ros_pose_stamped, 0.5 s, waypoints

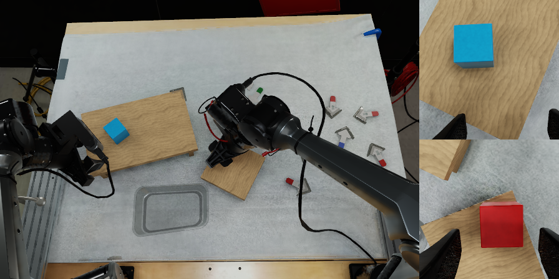R 284 16 112, 19 18 -97, 66 -75 -1, 61. L 258 315 139, 28 -35 -89, -75 -66 2, 61. Camera 18 48 837, 36 2 -93, -1 -100 -2
right_pose: {position: {x: 0.2835, y: 0.0161, z: 0.1117}, orientation: {x: -0.928, y: -0.348, z: -0.122, w: 0.049}}
right_gripper: {position: 0.0612}
left_pose: {position: {x: 0.2580, y: 0.3146, z: 0.1390}, orientation: {x: 0.888, y: -0.398, z: 0.207, w: 0.104}}
left_gripper: {position: 0.0609}

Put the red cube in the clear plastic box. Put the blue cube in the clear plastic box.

right_pose: {position: {x: 0.2903, y: 0.0207, z: 0.0780}, orientation: {x: -0.926, y: -0.351, z: -0.127, w: 0.050}}
right_gripper: {position: 0.0595}
left_pose: {position: {x: 0.3153, y: 0.2841, z: 0.1235}, orientation: {x: 0.901, y: -0.410, z: 0.128, w: 0.057}}
left_gripper: {position: 0.0598}
